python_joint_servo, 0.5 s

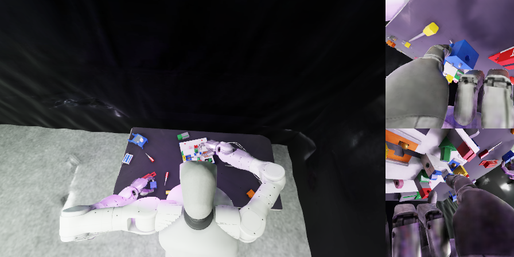R joints 90 -38 -20 87 -76 -3 -4, 477 -17 125, -13 51 -85, -97 -24 1, 29, tips -40 -76 199, -36 -111 197, -18 -75 99, 1 -78 91, 19 -87 80. L joints 62 -106 -26 123 -98 -32 -2, 221 303 68, 13 -49 -86, 97 26 0, 38, tips -45 73 198, -45 122 199, -17 75 101, 3 76 93, 21 82 84. Camera -86 36 1324, 53 2 -85, 8 -100 2
right.servo_j([1.573, -0.656, -0.345, 1.523, -1.331, -0.047, -0.076])
right.gripper.move(0.029)
right.move_thumb(-0.040, -0.076, 0.199)
right.move_index(-0.036, -0.111, 0.197)
right.move_middle(-0.018, -0.075, 0.099)
right.move_ring(0.001, -0.078, 0.091)
right.move_little(0.019, -0.087, 0.080)
left.servo_j([1.079, -1.842, -0.457, 2.149, -1.704, -0.551, -0.029])
left.gripper.move(0.038)
left.move_thumb(-0.045, 0.073, 0.198)
left.move_index(-0.045, 0.122, 0.199)
left.move_middle(-0.017, 0.075, 0.101)
left.move_ring(0.003, 0.076, 0.093)
left.move_little(0.021, 0.082, 0.084)

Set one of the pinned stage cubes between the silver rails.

right.servo_j([1.579, -0.665, -0.321, 1.568, -1.262, -0.033, -0.158])
right.gripper.move(0.032)
right.move_index(-0.036, -0.110, 0.197)
left.servo_j([1.116, -1.829, -0.407, 2.158, -1.636, -0.487, -0.050])
left.gripper.move(0.033)
